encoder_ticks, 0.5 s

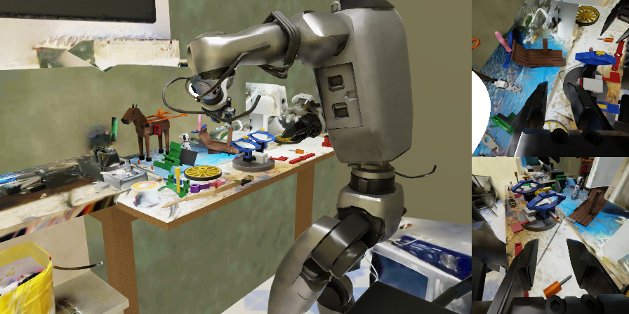R joints -37 -64 88 15 57 -52 27, 208 -101 53, 32 90 -31, 94 -34 -1, 37. L joints -56 80 -56 -22 -59 28 -21, 277 81 116, 32 -67 -68, -92 -38 -6, 27. Camera -363 749 302, 64 -71 -29, -74 -67 0
1625,1318,3054,2221,2693,1460,2359,37,1407,2957,1412,1801,1377,2372,1813,27

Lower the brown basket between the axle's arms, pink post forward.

1625,1318,3054,2221,2693,1460,2359,37,1343,2861,1407,1853,1381,2446,1850,28
